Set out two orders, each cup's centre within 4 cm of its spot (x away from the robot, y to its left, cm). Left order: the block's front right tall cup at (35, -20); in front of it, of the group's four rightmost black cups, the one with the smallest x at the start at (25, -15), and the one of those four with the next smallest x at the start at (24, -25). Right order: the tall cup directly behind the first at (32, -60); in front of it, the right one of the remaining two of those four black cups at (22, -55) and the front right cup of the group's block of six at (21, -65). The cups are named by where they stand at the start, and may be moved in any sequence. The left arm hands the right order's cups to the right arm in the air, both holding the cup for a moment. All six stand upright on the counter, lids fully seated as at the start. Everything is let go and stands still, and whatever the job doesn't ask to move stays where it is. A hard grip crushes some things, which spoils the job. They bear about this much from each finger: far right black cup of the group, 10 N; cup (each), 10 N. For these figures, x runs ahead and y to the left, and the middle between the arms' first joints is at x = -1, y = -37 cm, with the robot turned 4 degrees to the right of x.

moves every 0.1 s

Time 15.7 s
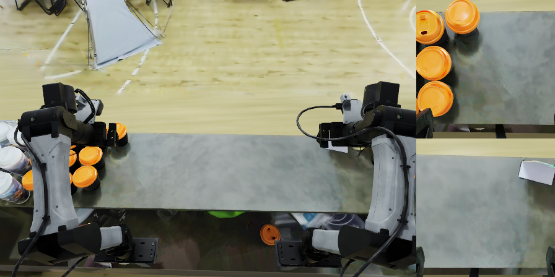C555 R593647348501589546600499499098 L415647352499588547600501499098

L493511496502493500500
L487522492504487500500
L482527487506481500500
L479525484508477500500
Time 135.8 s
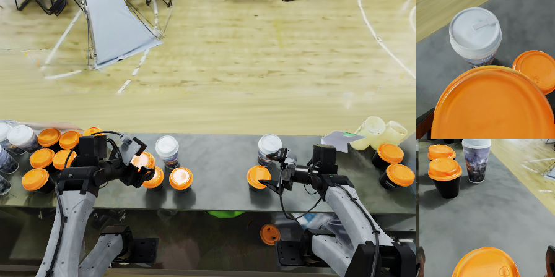C555 R542679341413535535536495593097 L445669341542573554578500438089

R468490513492497501500 L536495511499515500500
R467492514492497500500 L537494511500515501500
R466495514493497500500 L538495512500515501500
R466495515494496500500 L539496513500516501500
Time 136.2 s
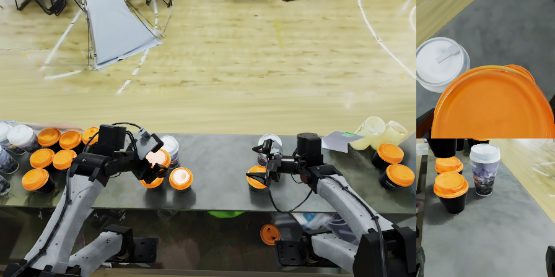C555 R531675345411535528529497596097 L458668343552574543564499423089

R465498515494496499500 L539498514500516500500
R464499515495496499500 L541497514501517500500
R463500515496496499500 L542498512501519500500
R463501515496496499500 L544498512501520500500
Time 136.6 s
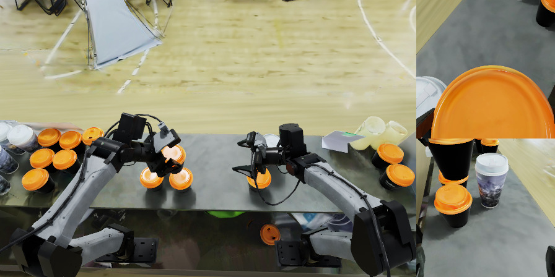C555 R519673349409536521522499598097 L470668347558575532550499413089

R463503515496495499500 L544499513501521499500
R462503515496495499500 L545499513502522499500
R474504510497497499500 L543501513502521499500
R486504505 L539501511502519498500
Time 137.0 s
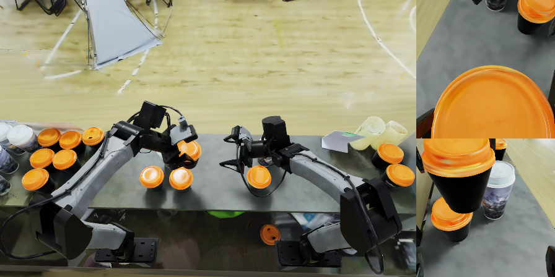C555 R509673353408536515517500599097 L483667351563575520531499405089

R495504502 L533502509501516498500
R495504501 L522501506501511499500
R495504501 L519502504501510499500
R496504501 L518503504500509499500
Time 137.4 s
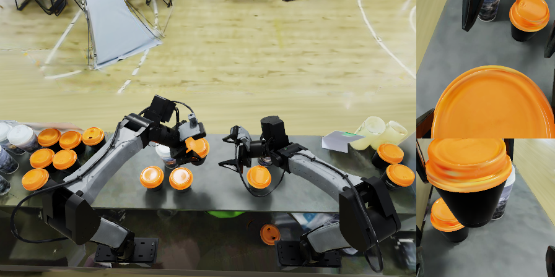C555 R508674353408537515517501599097 L489667354566574515521501402089

R498502501 L518505504499509499500
L516507503498508500500
L515506502499508500500
L515505502499507500500
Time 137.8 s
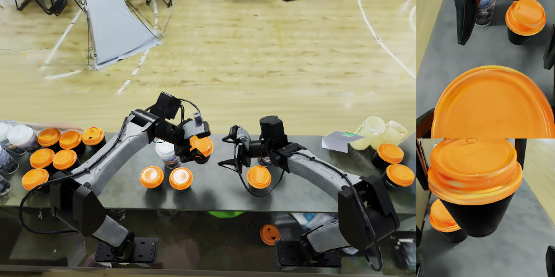C555 R508674353408537515517502599097 L493667355567574510515501401089

L515505502499507500500
L514506502499507500500
L511506501499506500500
L509506500498504500500
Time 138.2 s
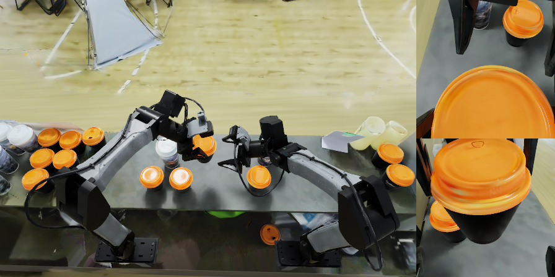C555 R508674353408537515517502599097 L495667356567574508511501401089

L507505500498503500500
L507505500498503500500
L507506500498503500500
L506506500498502500500
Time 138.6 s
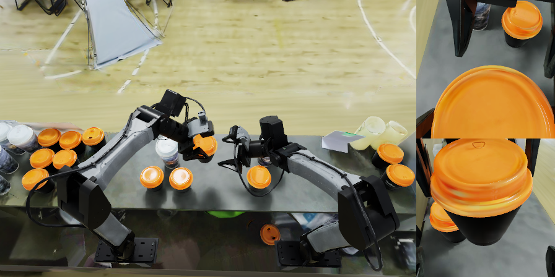C555 R508674353408537515517502599097 L496668356567574507509500400089

L505505500
L503502500
L502500500
hold
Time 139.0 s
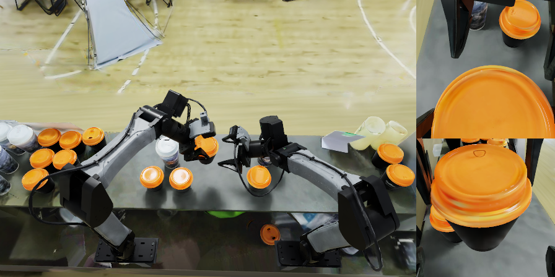C555 R508674353408537515517502599097 L497669355567574505508499400089

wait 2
R490503500
R481505500
R484505501
R486507504
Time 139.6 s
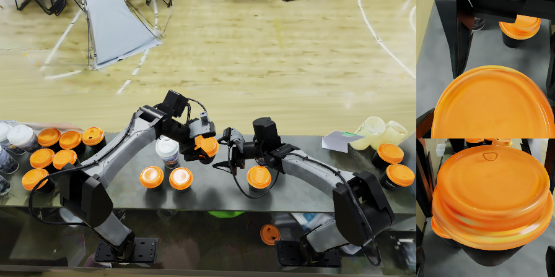C555 R502675353408537513515501599097 L497669355567574505508499400089

R487506506
R488506505
R490506504
R491504505
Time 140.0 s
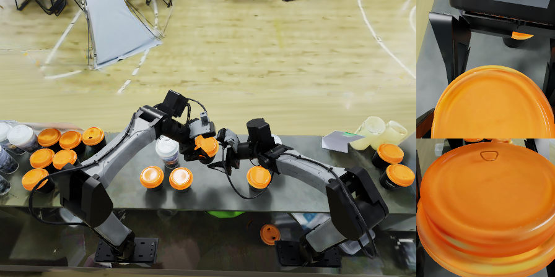C555 R498677353408537513515501599097 L497669355567574505508499400089

R491503505
R492504505
R493504504
R493503504
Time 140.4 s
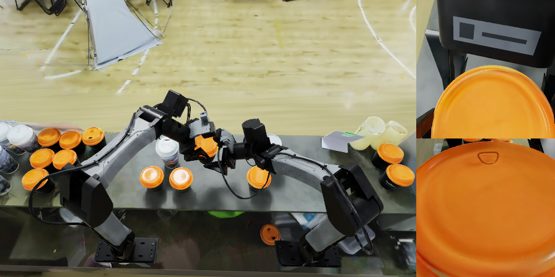C555 R495678354408538514515502599097 L497669355567574505508499400089

R494503504
R496502504
R499501503
R500500502
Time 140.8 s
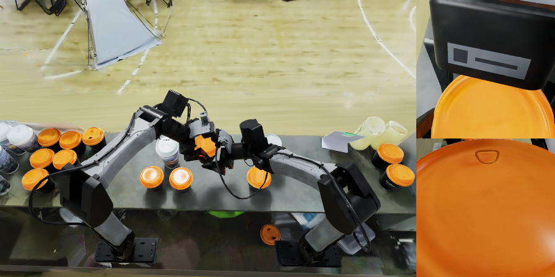C555 R494679354408538514516502599097 L497669355567574505508499400089

R500499502
R500499502
R500499502
hold
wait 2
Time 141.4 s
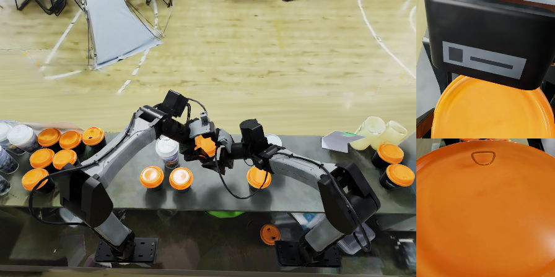C555 R494679355409538515517502599097 L497669356567574505508499400089

hold
R500500500500500500476
R500500500500500500476
R500500500500500500488
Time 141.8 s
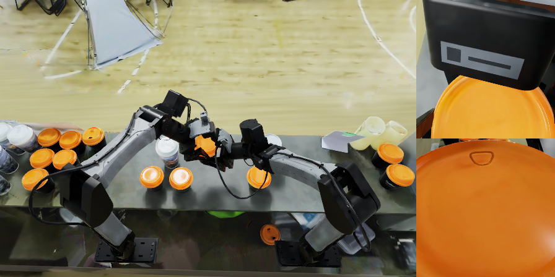C555 R494679355409538515517502599074 L497669355567574505508499400089

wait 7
R500498499
R500496499
R500496499
R500496500
R500496500
R500496500
R500496499
R500496500
R500496500
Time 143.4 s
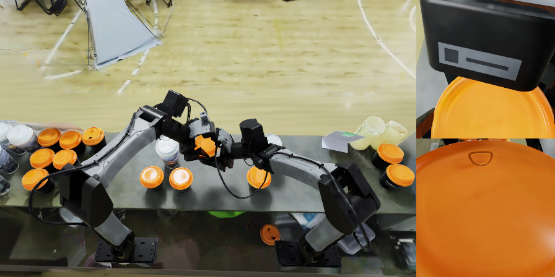C555 R494679355409538515517502598074 L497668356567574505508499400089

R500496500
R500496500
R500497500
R500497499
R500497499
R500497499
R500497500
R500497500
R500497499
R500497499
R500497500
R500497500
R500497499
R500498499
R500498499
R500498500
R500498499
R500498499
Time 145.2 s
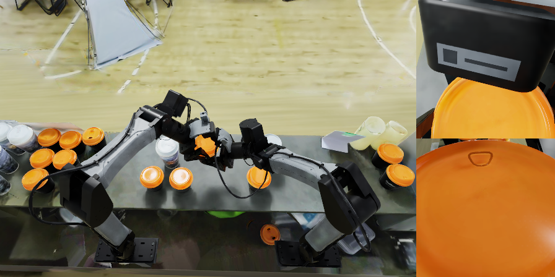C555 R494679355409538515517502598074 L497668356567574505508499400089

R500498499 L500501500500500500510
L500501500500500500510
L500501500500500500506
R501508501
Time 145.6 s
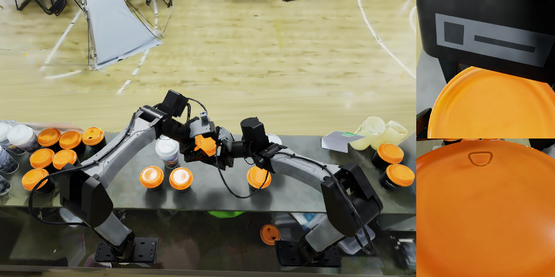C555 R494676355408536515516500599074 L497668356567574505508500400097

R501509501
R500509501
R500509501 L497498499
R501509501 L494495499
R501509501 L488489499
R501508501 L484483498
R515506498498504498500 L478472501
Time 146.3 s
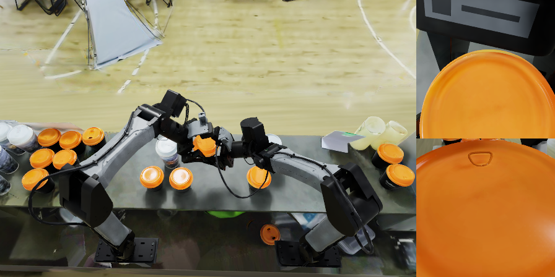C555 R494676355408537515516501599074 L494668354565576503509496400097

R529504496498507499500 L474464502503501497500
R541501492499509499500 L472460500504501496500
R548493494500511500500 L472458499505502495500
R548491493501511500500 L472458497506503495500
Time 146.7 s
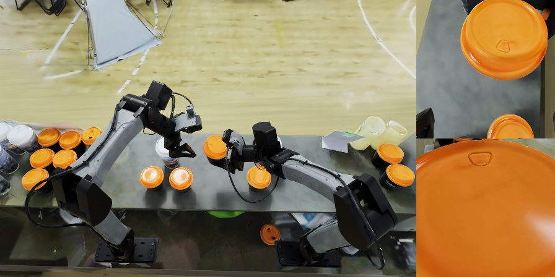C555 R505676353410537522524502597074 L484661355564577502510494401097

R548495492500510500500 L472457497506503495500
R547499491500510499500 L482466497506503495500
R546500490500509499500 L492477498506503495500
R545499488500508500500 L498486496504503496500
